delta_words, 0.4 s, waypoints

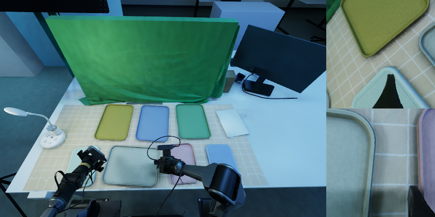R 47 827 274, 9 92 39, 99 -11 2, 24. L -344 750 280, -3 67 75, 73 52 -44, 60. Camera 870, 2 78 63, 100 -2 0

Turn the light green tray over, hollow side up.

R left 32 up 41 away 10 tipaway 4 ccw 7 tipleft 3 open 1 L left 28 down 7 near 1 tipnear 7 ccw 7 tipright 1 close 1
